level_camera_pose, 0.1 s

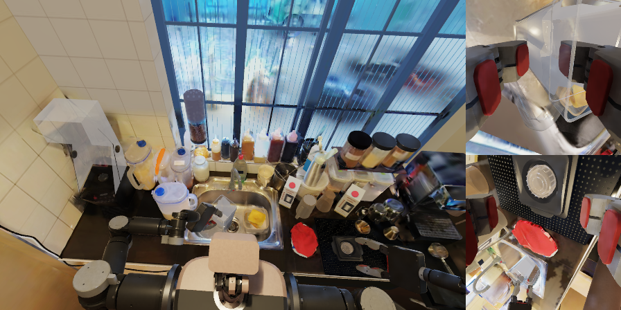R 625 1107 350, -35 79 51, -5 53 -85, 106. L -67 1231 575, 32 87 37, 57 -48 66, 41. Camera 1222, 2 76 65, 100 -2 0
R656777338465579551495553415106 L483808394532587537557452566041

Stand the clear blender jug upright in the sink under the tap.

L483804394532587537557451566040
